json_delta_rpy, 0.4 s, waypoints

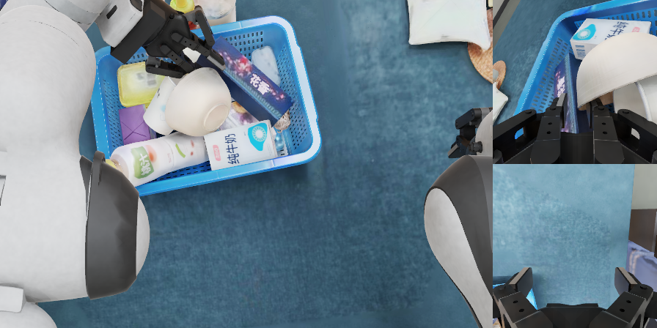R 325 -253 320, 0 1 -100, -100 1 0, 85. L 601 46 143, -36 -68 -64, -42 73 -54, 22. Camera 161 22 1031, 29 -2 -96, -8 -100 0

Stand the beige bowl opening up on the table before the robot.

{"left": {"position": {"x": -3.3, "y": -1.8, "z": -1.0}, "rotation": {"roll": -1.0, "pitch": -0.2, "yaw": 1.0}}}
